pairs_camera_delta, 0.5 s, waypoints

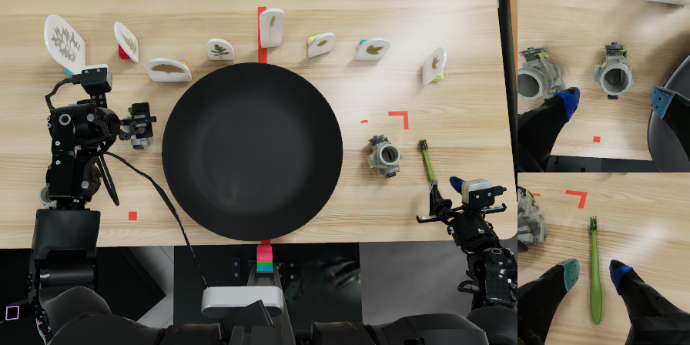R 378 17 799, -11 -73 67, 99 -15 0, 32. L -264 -95 758, -2 -14 99, 99 -11 0, 77. Camera 850, -1 -12 -99

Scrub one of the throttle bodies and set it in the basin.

R: position x=-3 y=+4 z=+39 rotation rx=-0.7 ry=-0.4 rz=-3.1 grip=-1 | L: position x=+4 y=+3 z=+62 rotation rx=-0.4 ry=-0.5 rz=+0.1 grip=-1
